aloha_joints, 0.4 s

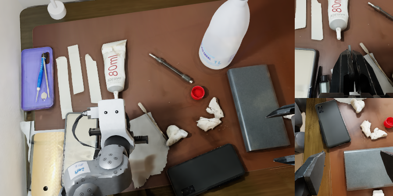R joints 25 -85 -9 1 43 -20 71, 170 -240 113, 12 69 -71, 99 -14 3, 79. L joints -24 23 -22 -31 -77 58 68, 290 44 62, 74 -19 -65, -16 -98 10, 3. Camera 105 29 712, 31 -7 -95, -21 -98 0
[-0.423, 0.406, -0.391, -0.540, -1.343, 1.006, 1.195, 0.04, 0.431, -1.488, -0.149, 0.018, 0.745, -0.354, 1.234, 0.99]

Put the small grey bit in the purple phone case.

[-0.445, 0.539, -0.244, -0.392, -1.268, 0.925, 0.975, 0.00, 0.431, -1.488, -0.149, 0.018, 0.745, -0.354, 1.234, 1.00]
